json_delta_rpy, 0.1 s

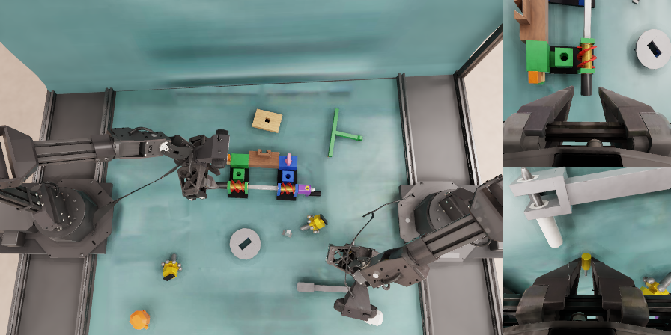R -84 -247 15, 26 -5 -97, 20 98 0, 11. L 88 98 91, -16 -48 -86, -99 3 17, 32. Camera -159 -6 1039, 28 2 -96, 1 -100 -1

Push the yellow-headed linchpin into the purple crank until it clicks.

{"right": {"position": {"x": 0.2, "y": -0.6, "z": 11.7}, "grip": 0.00}, "left": {"grip": 0.47}}
